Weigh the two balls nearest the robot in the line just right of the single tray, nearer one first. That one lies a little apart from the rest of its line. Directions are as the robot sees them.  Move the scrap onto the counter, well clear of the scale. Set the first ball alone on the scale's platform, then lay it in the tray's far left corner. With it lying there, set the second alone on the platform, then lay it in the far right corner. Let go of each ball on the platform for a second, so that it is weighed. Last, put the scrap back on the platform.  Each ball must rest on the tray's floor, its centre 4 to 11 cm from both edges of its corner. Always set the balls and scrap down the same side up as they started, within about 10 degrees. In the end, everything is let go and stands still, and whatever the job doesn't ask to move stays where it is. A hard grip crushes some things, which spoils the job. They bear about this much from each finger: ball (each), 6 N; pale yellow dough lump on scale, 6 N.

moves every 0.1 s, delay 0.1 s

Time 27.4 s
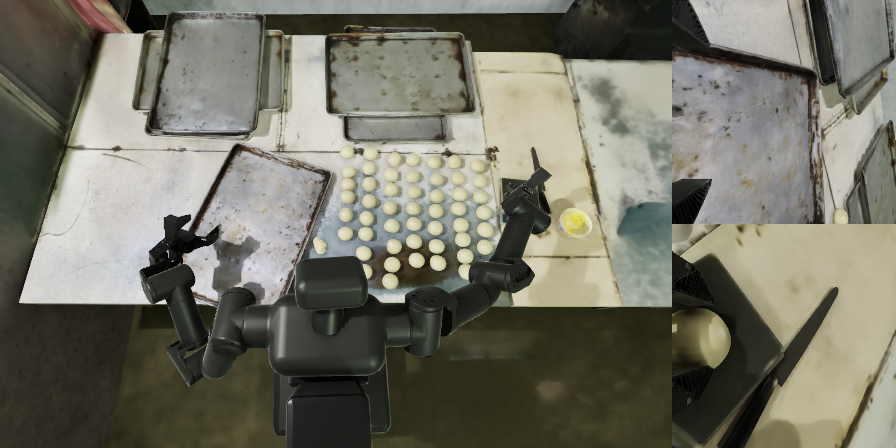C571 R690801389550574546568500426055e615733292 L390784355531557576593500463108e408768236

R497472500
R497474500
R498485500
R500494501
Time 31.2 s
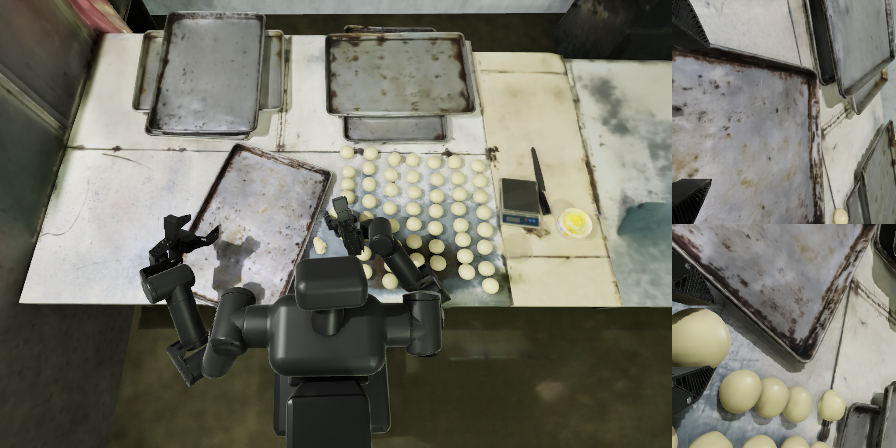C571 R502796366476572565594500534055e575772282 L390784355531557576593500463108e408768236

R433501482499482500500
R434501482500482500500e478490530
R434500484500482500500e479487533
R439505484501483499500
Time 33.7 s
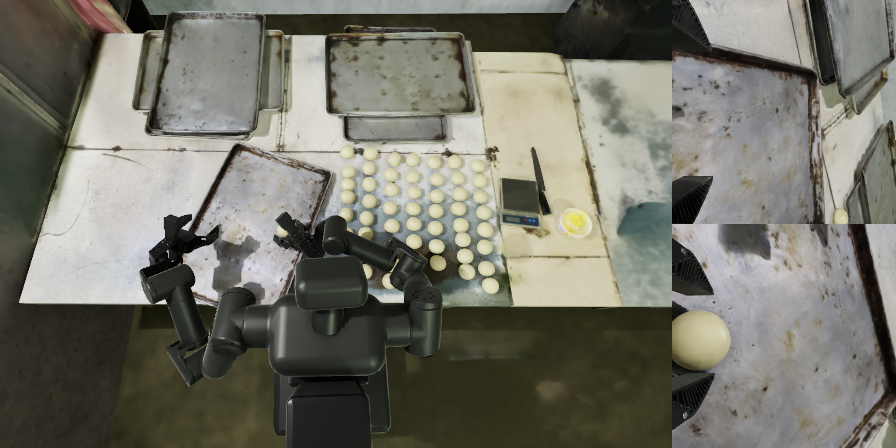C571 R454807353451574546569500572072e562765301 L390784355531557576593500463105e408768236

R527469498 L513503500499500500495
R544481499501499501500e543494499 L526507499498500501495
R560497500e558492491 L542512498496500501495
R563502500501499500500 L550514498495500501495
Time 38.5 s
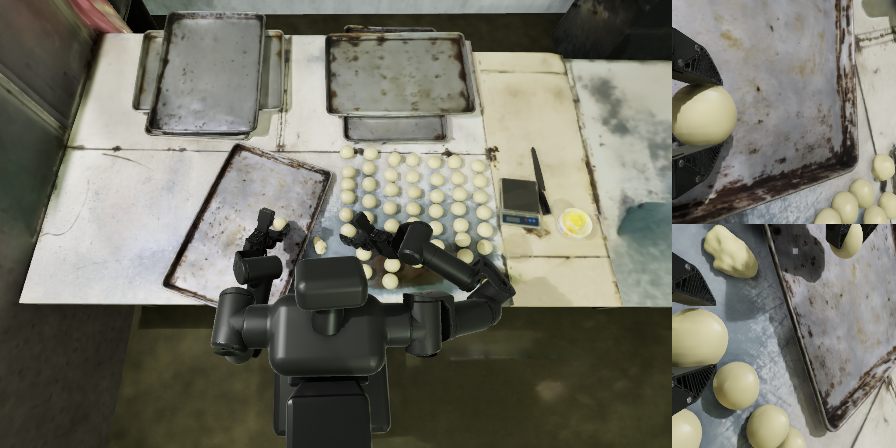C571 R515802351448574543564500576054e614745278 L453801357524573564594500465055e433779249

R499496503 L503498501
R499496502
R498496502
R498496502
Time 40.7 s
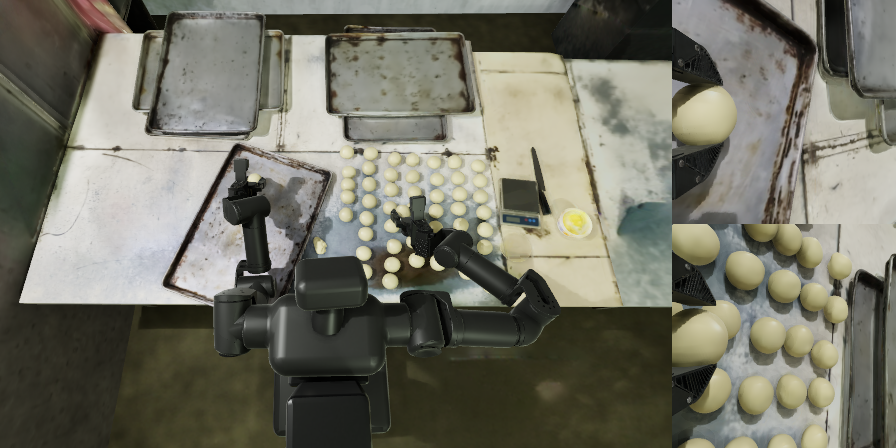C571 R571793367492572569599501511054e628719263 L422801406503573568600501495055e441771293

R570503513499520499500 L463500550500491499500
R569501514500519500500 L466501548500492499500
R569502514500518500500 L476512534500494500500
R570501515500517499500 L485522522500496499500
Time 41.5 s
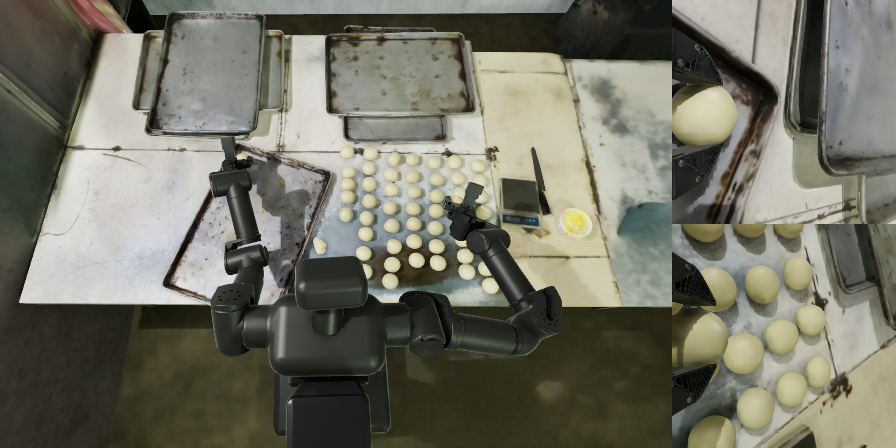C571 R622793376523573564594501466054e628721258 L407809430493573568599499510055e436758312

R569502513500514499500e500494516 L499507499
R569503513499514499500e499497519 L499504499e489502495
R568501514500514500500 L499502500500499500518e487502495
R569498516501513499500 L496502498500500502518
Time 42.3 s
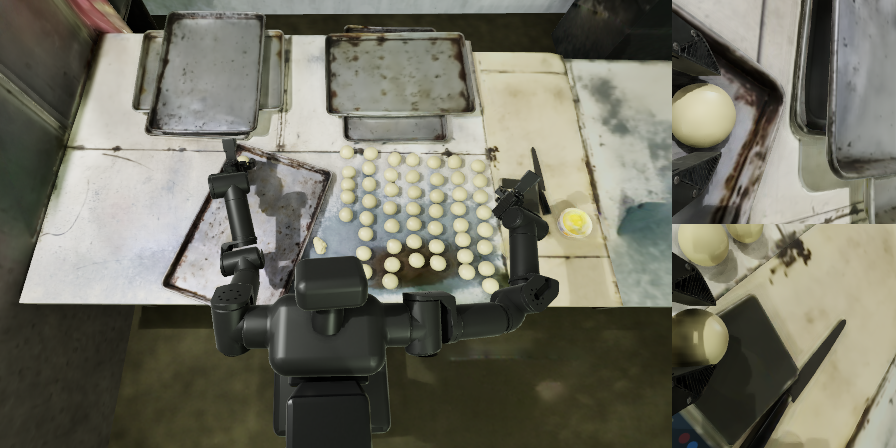C571 R678796384546573550574499433054e624727276 L407812430493573568599500510072e432759310

R530498509501507501500 L498468491
R522499505501505501500 L502462488
R510499503 L504462476502500501500
R504500499 L505465462503500501500
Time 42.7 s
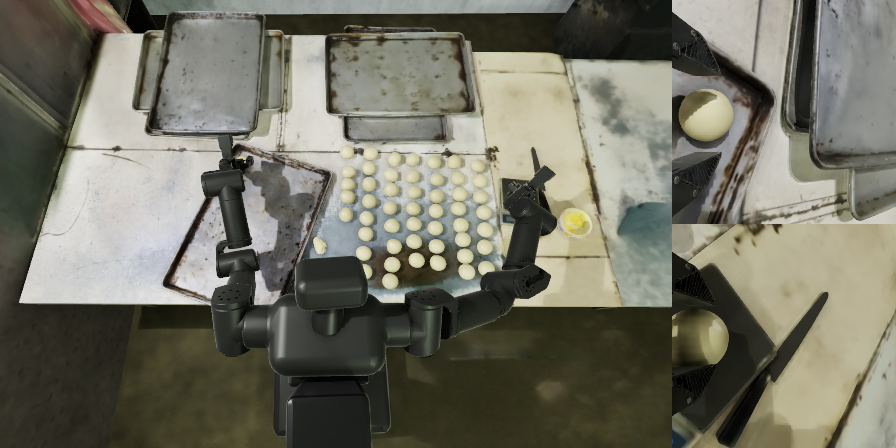C571 R689795387550573547568501427054e620728286 L407799425493573568599500511072e429760307

R501501499 L507478454504500501500e494524464
R502502498 L505484454504500502500
R502502498 L504492461503500501500
R502502497 L504493470
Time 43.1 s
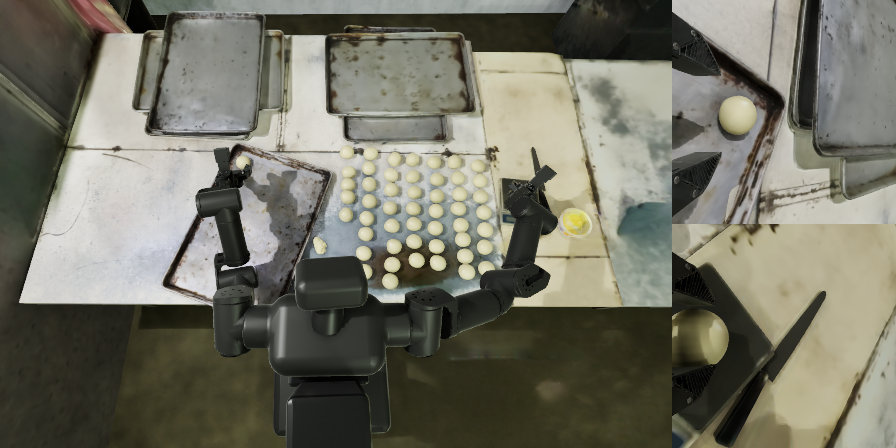C571 R690795388550573547568501427054e620728287 L409790409492569572599500511072e428768296

R501501498 L503497483
L503500493e521503503
L509500500497501500500e513500506
L509499502e500500500
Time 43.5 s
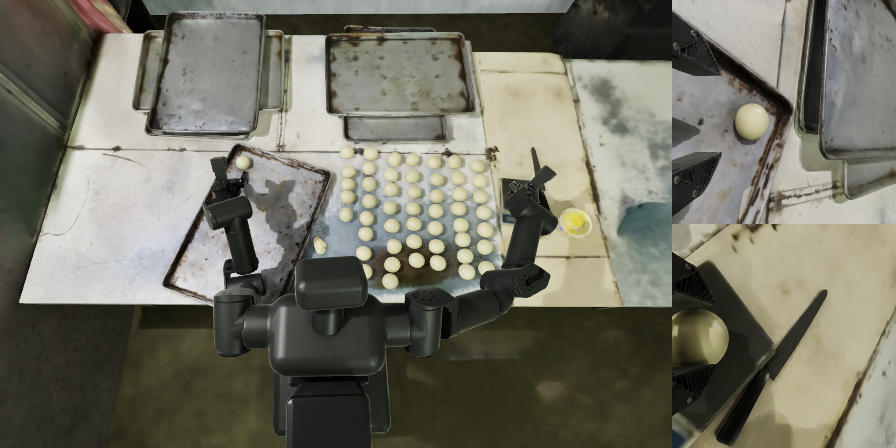C571 R690795387550573547568501427054e620728287 L407789402491567573599500512072e433772291

L505500502e492502494
L502500501e489502493
Le489502493
Le490502493
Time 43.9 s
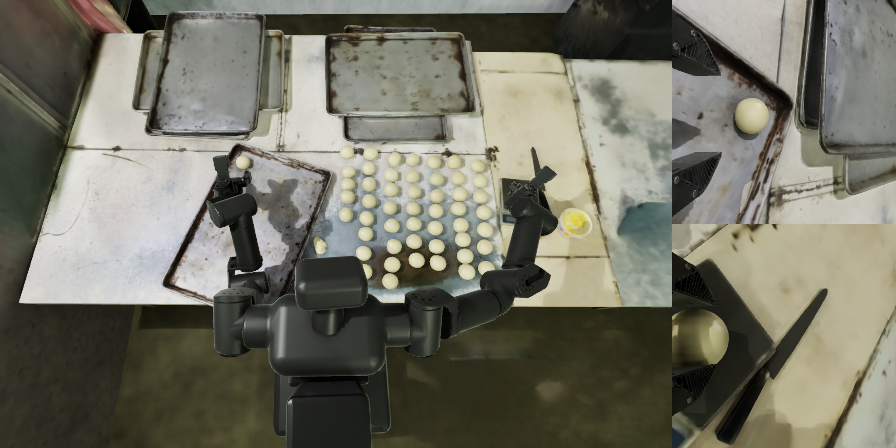C571 R690795387550573546568500427054e620728287 L409788403492568573599500511072e436771293

Le490502493
Le490502493
Le490502493
R502507502
R504515504
R503516505
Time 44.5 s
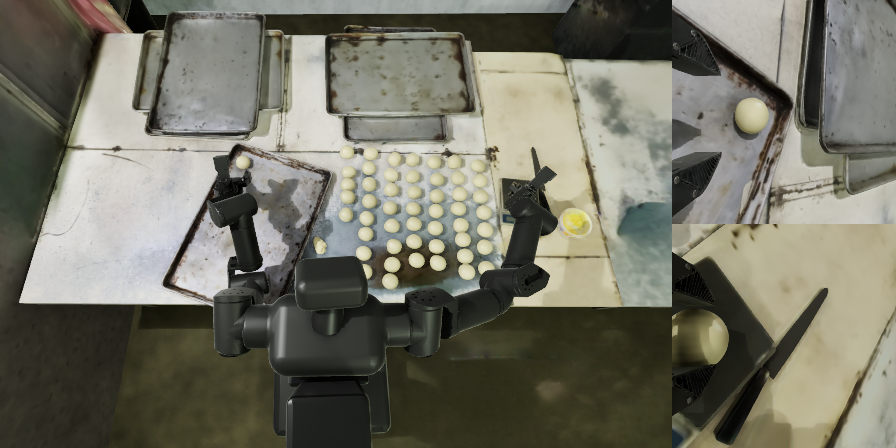C571 R691797387550573546568500427054e619729288 L409788403492568573599501511072e436771293

R502512504
R501508503
R500508501
R500504501
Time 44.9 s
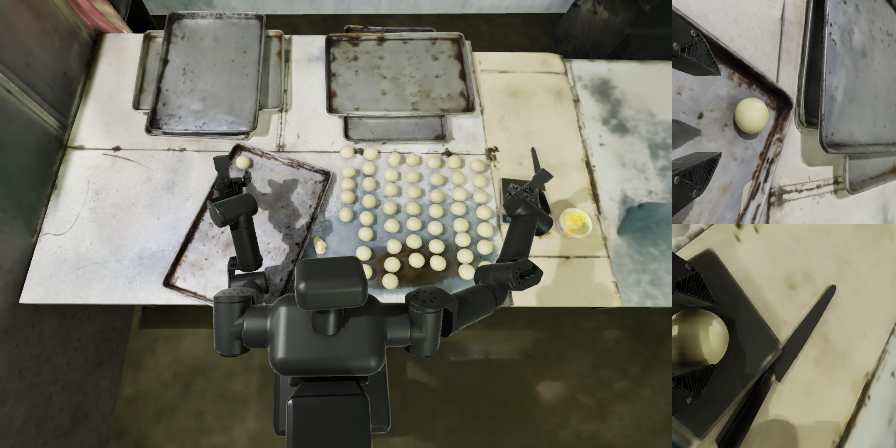C571 R692802388550573546568500427054e617730291 L409788403492568573599501511072e436771293

hold
R501500501500500500518
R500500501500500500518
R500500501500500500515
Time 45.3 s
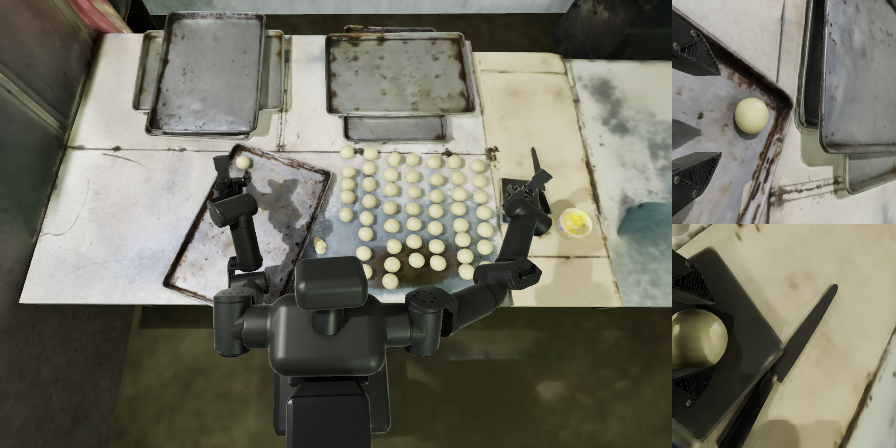C571 R692803388550573546568500427062e616730292 L409788403492568573599501511072e436771293

R500500501500500500506
hold
hold
hold
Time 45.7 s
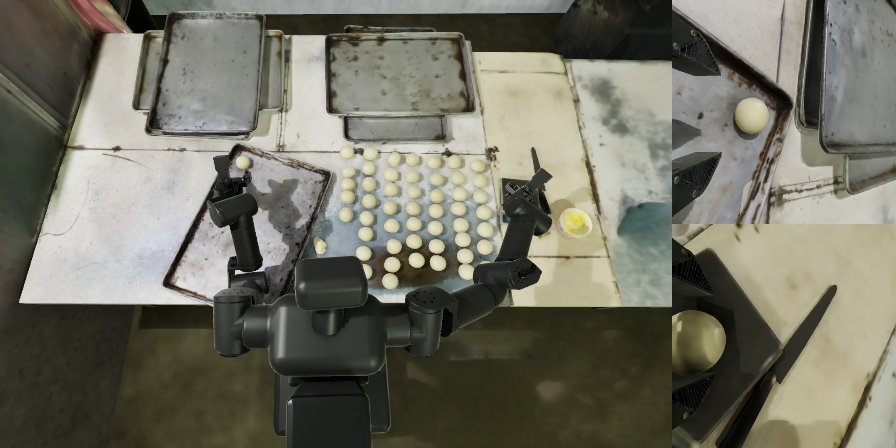C571 R692803389550573546568500427072e616730292 L409788403492568573599501511072e436771293

hold
R500503499
R500505499
R500505499
R500503498
R500501499500500500495
R500500500500500500495
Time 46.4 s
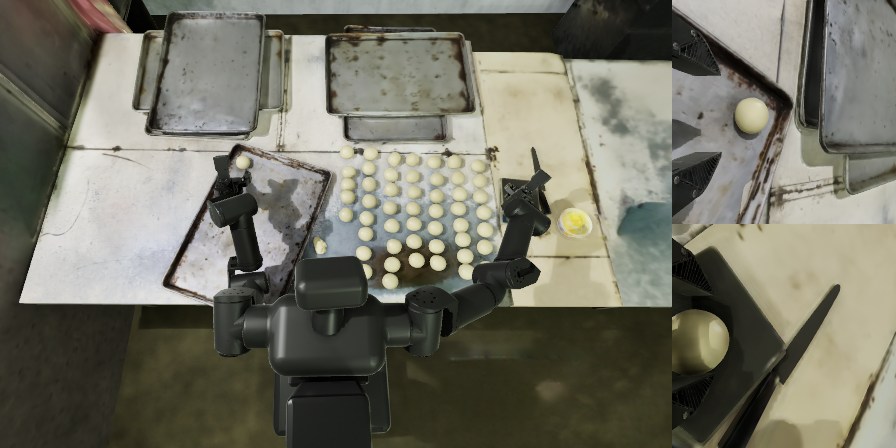C571 R691804388550573546568500427071e616731292 L409788403492568573599501511072e436771293

R500499500500500500495
R501499500500501500495
R500500500500500500495
R500500501500500500495
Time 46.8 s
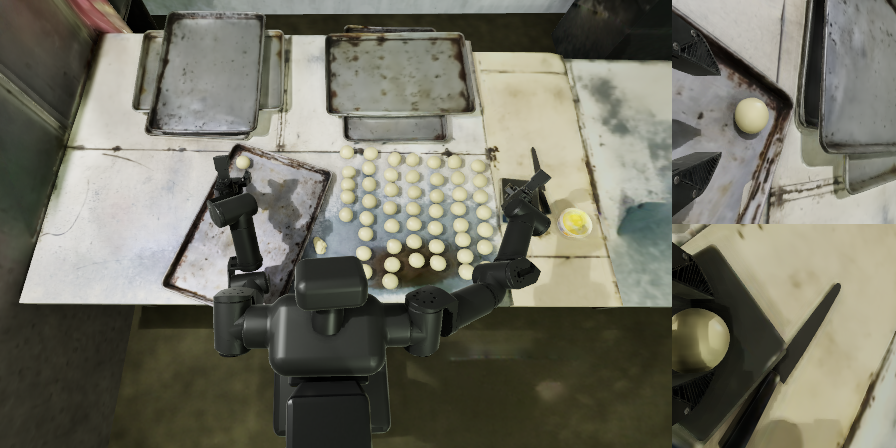C571 R692804388550573546568500427066e616731292 L409788403492568573599501511072e436771293

R500500500500500500495
R500500500500500500495
R500500500500500500495
R500500500500500500495
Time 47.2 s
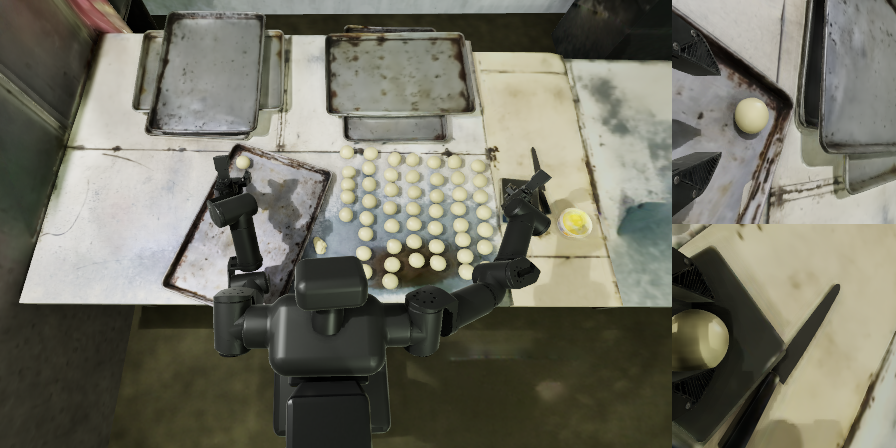C571 R692804388550573546568500427060e616731293 L409788403492568573599501511072e436771293

R500500500500500500495
R500500500500500500495
R500500500500500500495
R500500500500500500495
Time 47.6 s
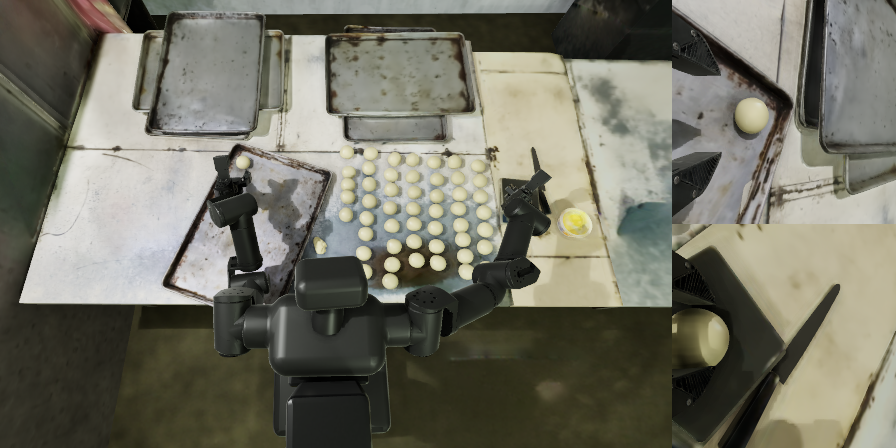C571 R692804388550573546568500427056e616731293 L409788403492568573599501511072e436771293

R500500500500500500495
R500500500500500500508
hold
R499494500
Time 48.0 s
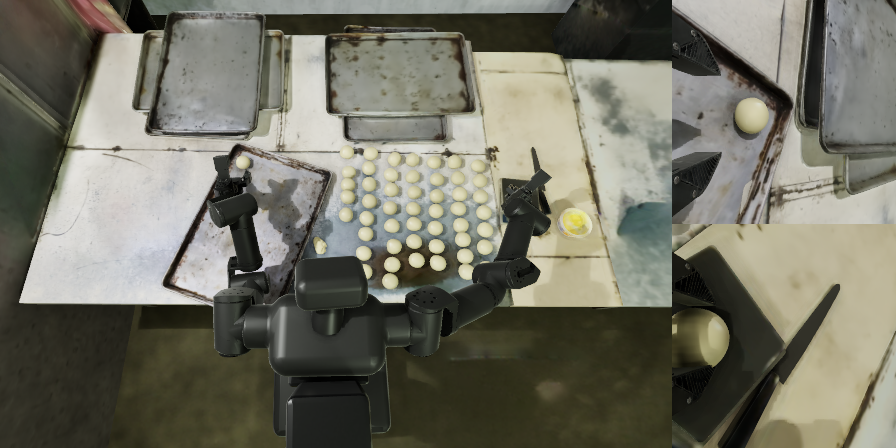C571 R692804388550573546568500427054e616731292 L409788403492568573599501511072e436771293

R498488500
R497479500
R496474500
R496473501
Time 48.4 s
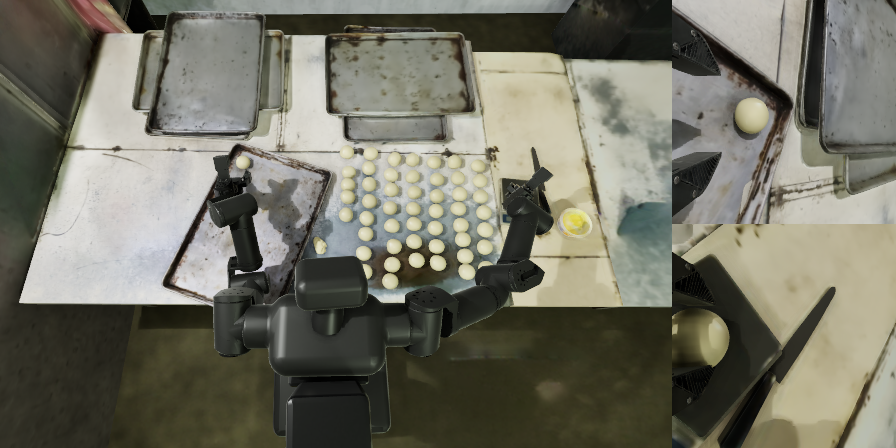C571 R690799388550574546568500426054e618729290 L409788403492568573599501511072e436771293

R496475501
R498485501
R500494501
hold
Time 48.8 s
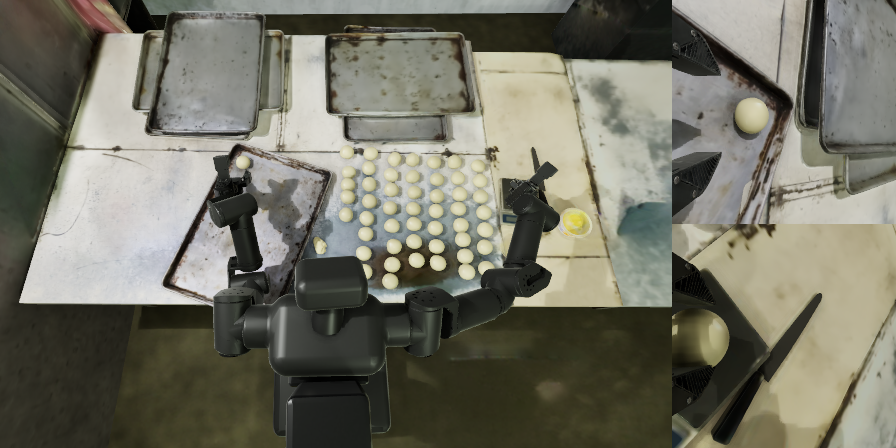C571 R689791388550573546568500427054e620727287 L409788403492568573599501511072e436771293

hold
R485499499500499500500
R470499498500497500500
R453501497500494499500
R445502494500494499500
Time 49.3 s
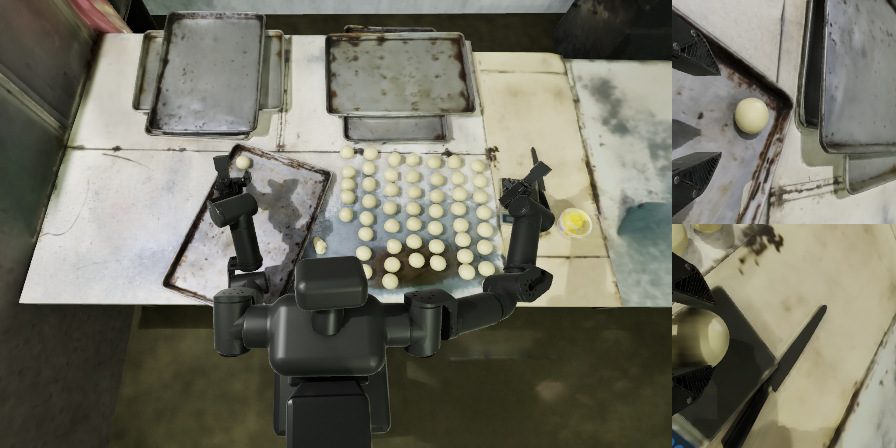C571 R681791389549573548569500428054e621728282 L409788403492568573599501511072e436771293

R436504493500492499500
R434504493500492499500
R432504493500492499500e498517483
R432503494500492500500e494522487
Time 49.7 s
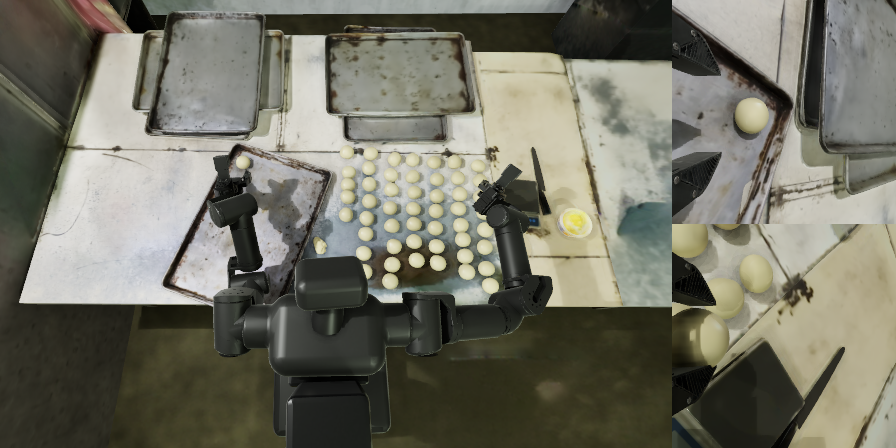C571 R655791388545572552576499435054e624730273 L409788403492568573599501511072e436771293

R431502495501492501500
R432501497501492500500
R430502498500490500500
R429503498500489500500
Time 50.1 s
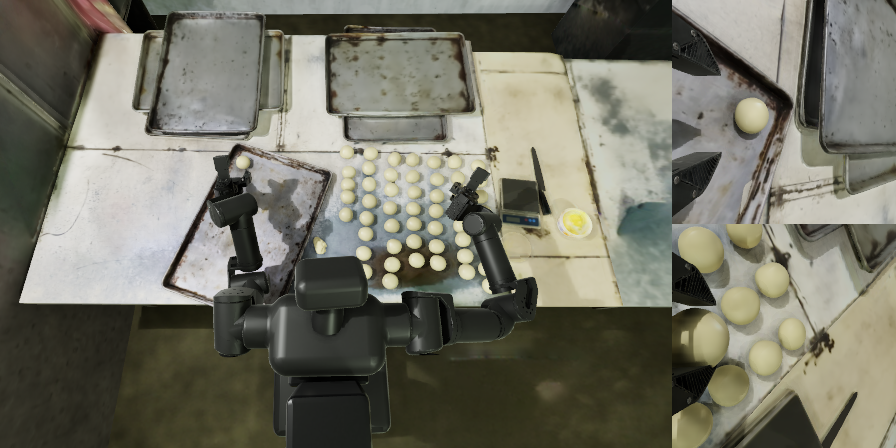C571 R628791387540572557583499444054e621738270 L409788403492568573599501511072e436771293

R430500500501489500500e485523505
R429500501501488501500e482525508
R429501503501488502500
R431500504501487501500
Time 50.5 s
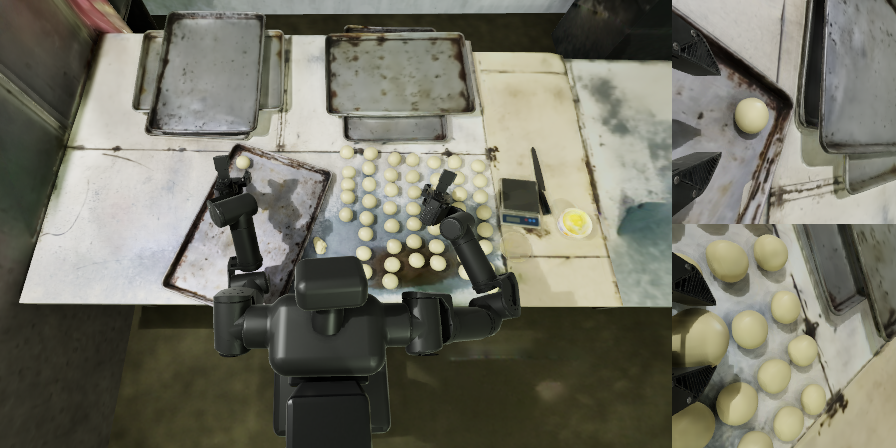C571 R601792387530572563590499457054e615746272 L409788403492568573599501511072e436771293

R429500504500486500500
R430500504500486500500
R429500506501484501500
R430500506501484501500
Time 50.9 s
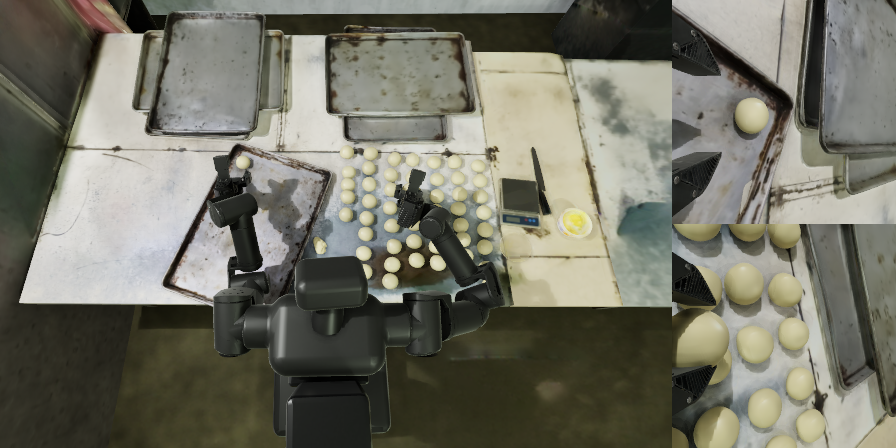C571 R574793390518572567597499475054e608752280 L409788403492568573599501511072e436771293

R429500507500483500500e470516523
R429501508500483500500e468514524
R430501509500482501500
R432502509500481500500
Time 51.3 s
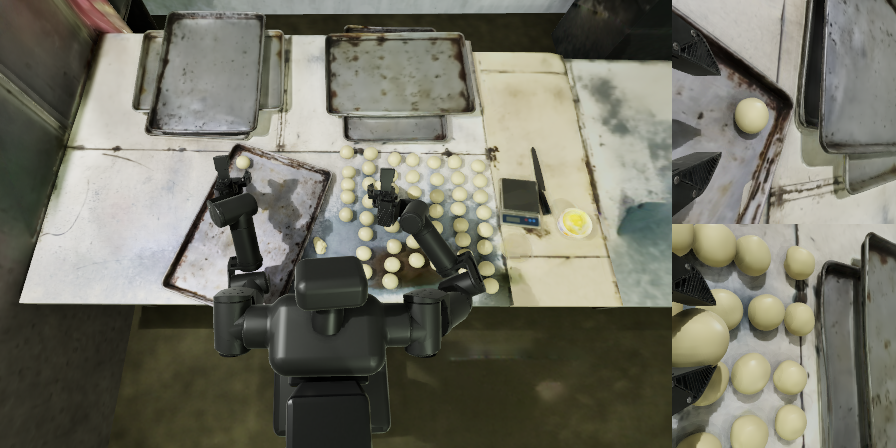C571 R546795393501572569600500499054e597757289 L409788403492568573599501511072e436771293

R433502510500481500500
R432502510500481500500
R432501511500481500500e464497529
R432501511500480500500e462495529
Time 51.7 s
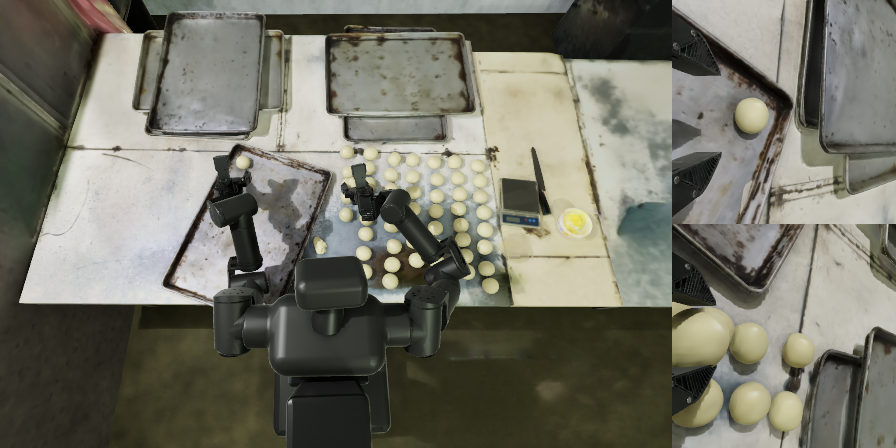C571 R519796398482572566596500527054e587756301 L409788403492568573599501511072e436771293

R431501510500480500500
R433502510500481499500
R435504510500481499500
R438507510500482499500
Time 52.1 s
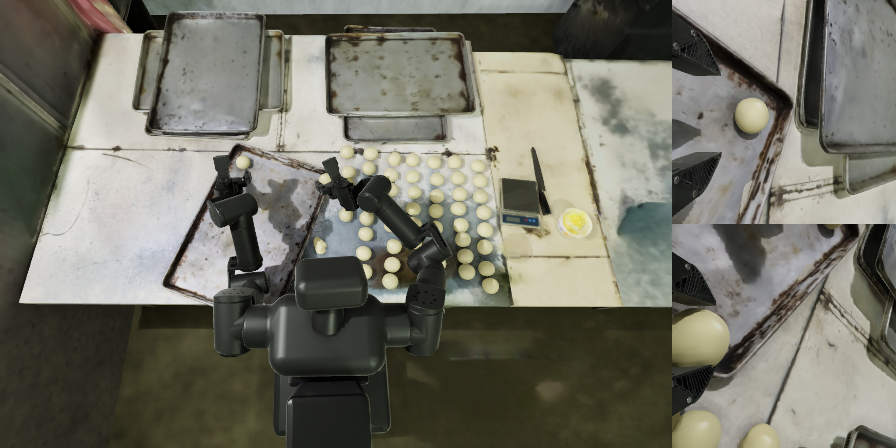C571 R491798402463573558585501553054e574753312 L409788403492568573599501511072e436771293

R457518508500487499500
R473528505500492499500
R491530502500497498500
R496523500
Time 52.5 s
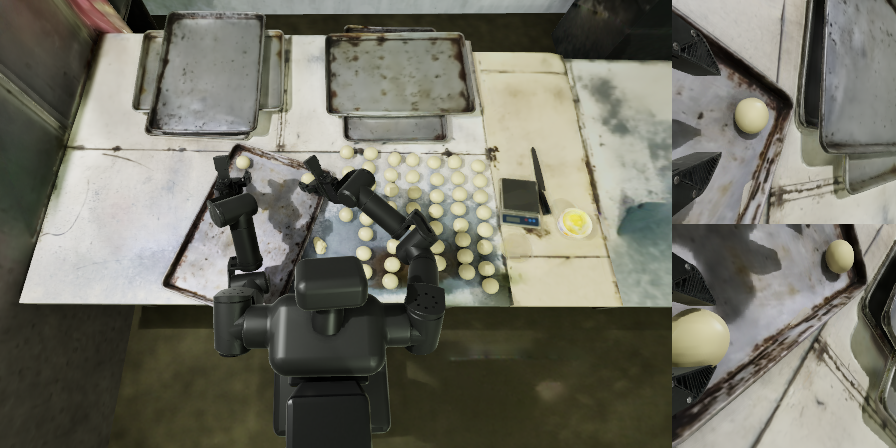C571 R475806406455573551575500566054e564748318 L409788403492568573599501511072e436771293

R499516500
R500515498
R500508499
R500504499
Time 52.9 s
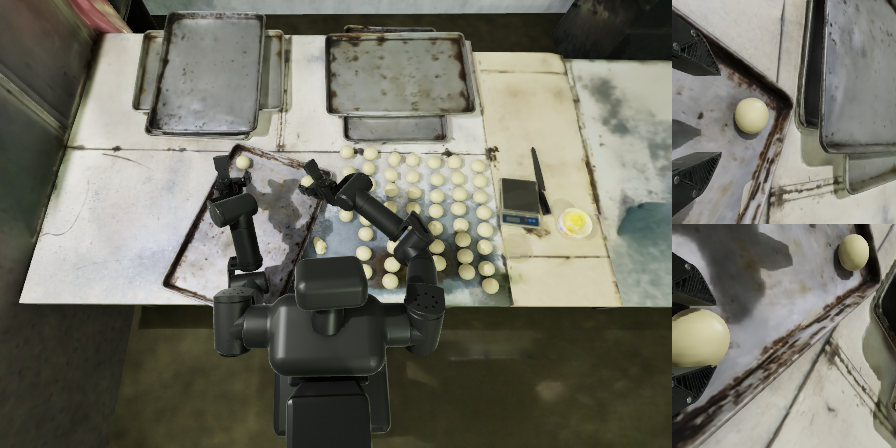C571 R475812406455573551575500566054e562749318 L409788403492568573599501511072e436771293

R499501500500500500518
R499500500500500500518
R500500500500500500514
R500501500500500500506
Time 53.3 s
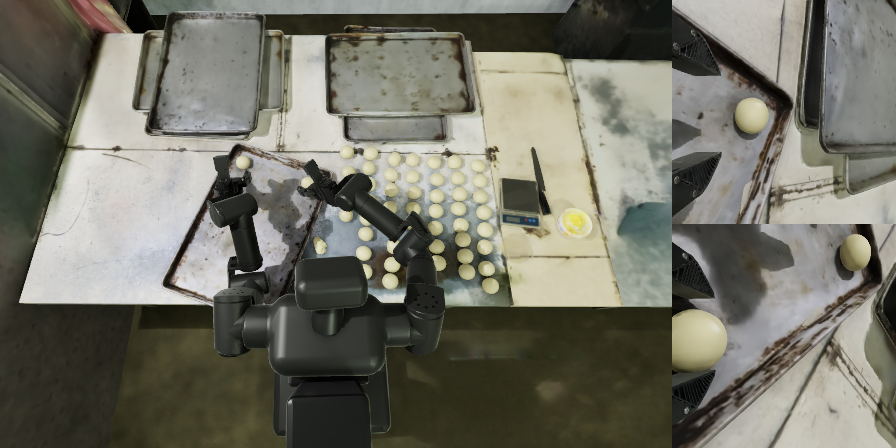C571 R475812406455573551575500566069e562749318 L409788403492568573599501511072e436771293

hold
hold
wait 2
R502490498
R503479496
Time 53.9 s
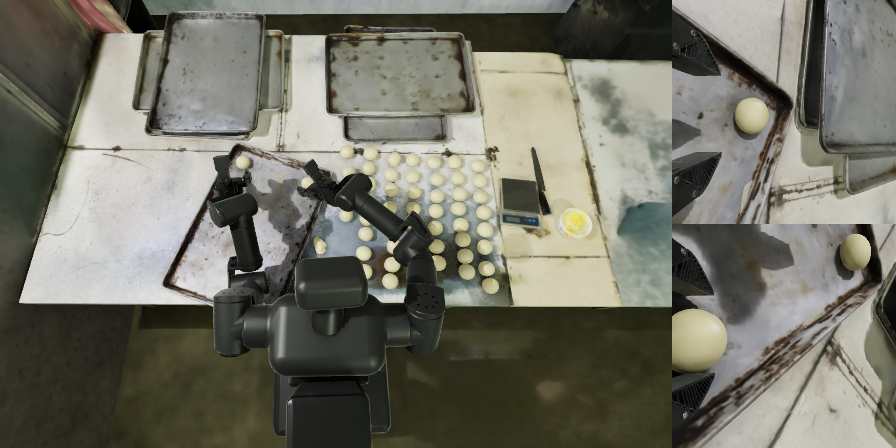C571 R475812405455574551575500566072e563749318 L409788403492568573599501511072e436771293

R505465496
R506458495
R509466479
R512476462
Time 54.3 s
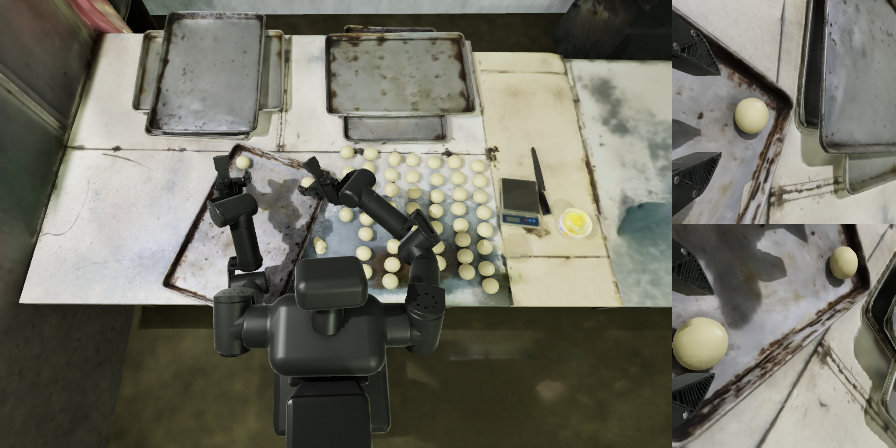C571 R477800401456574551575500566072e567748317 L409788403492568573599501511072e436771293

R515494447500498501500
R515502443
R516507441
R514506439
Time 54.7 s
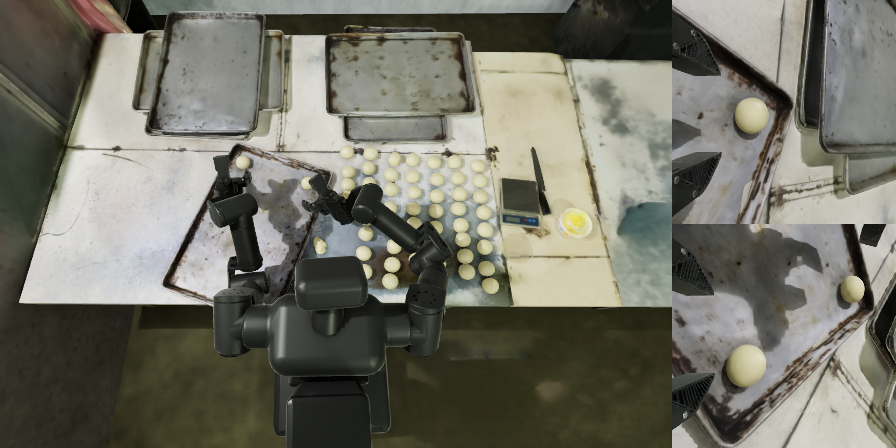C571 R482797381455573551574499567072e577755308 L409788403492568573599501511072e436771293

R515505440499499500500e519523460
R515505439e519521458
R514505442499499501500
R514506443
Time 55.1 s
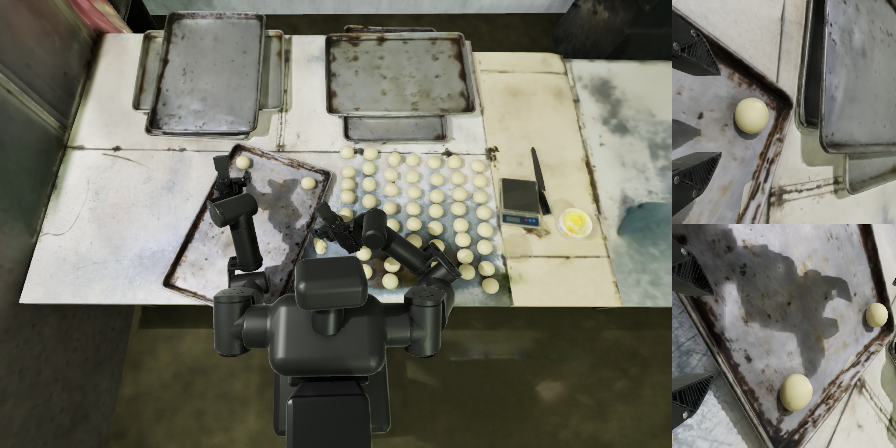C571 R487799357454573550574499568072e585763293 L409788403492568573599501511072e436771293

R513504451500499500500
R510504457
R507503469e511504475
R505503476e507503479
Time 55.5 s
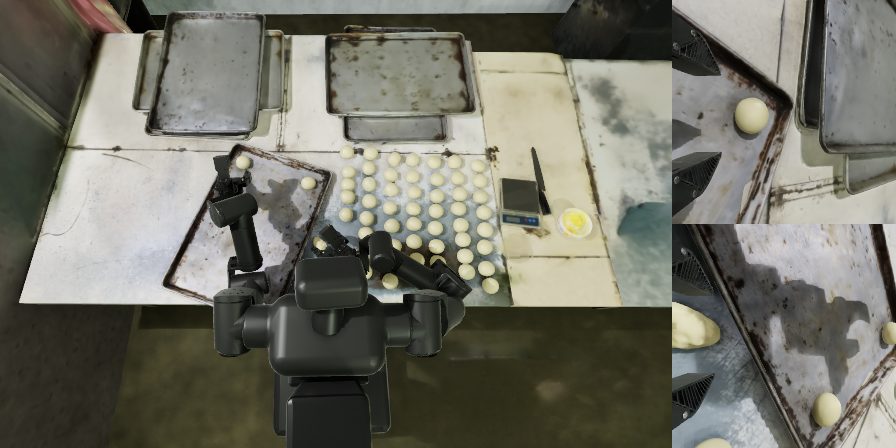C571 R491801339454573550573499568072e592765281 L409788403492568573599501511072e436771293

R503500488
R502499497
R501498501
R501499501
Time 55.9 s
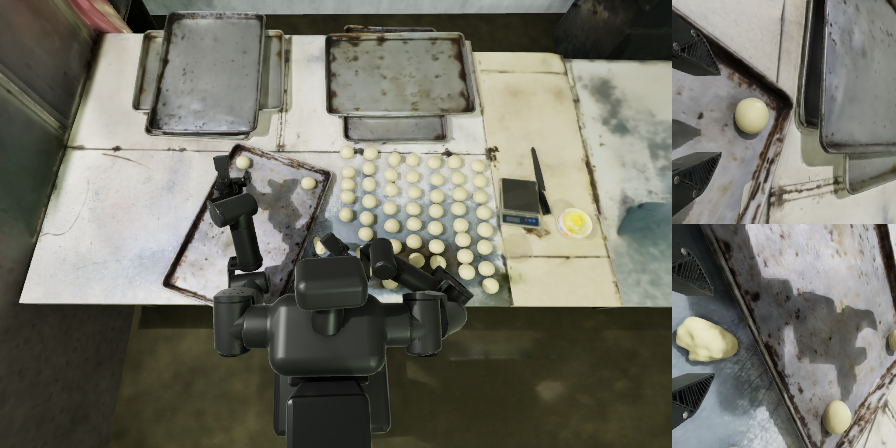C571 R491802334454574549573500569072e593766277 L409788403492568573599501511072e436771293

R501499501
R501498501
R500498501
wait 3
R496510503500499500495
R492521507500499500495
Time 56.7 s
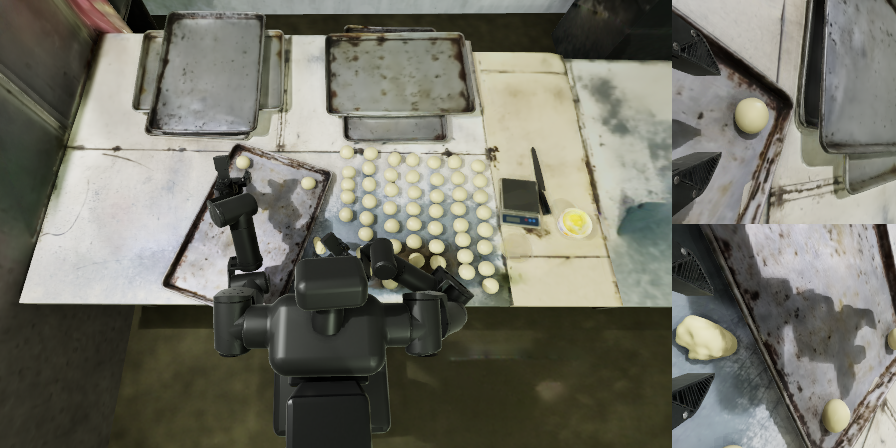C571 R491802335453573550573500569071e593766276 L409788403492568573599501511072e436771293

R491527506499500500495
R490526505499500500495
R492521504500500500495
R494516503
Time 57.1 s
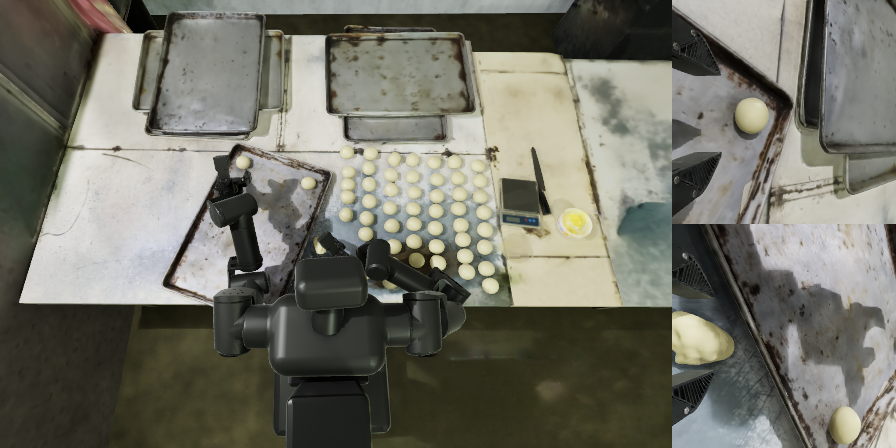C571 R488811338453573550573500569066e591767276 L409788403492568573599501511072e436771293

R497508500499500500495
R499503500499500500495
R500501501500500500495
R500501501500500499495
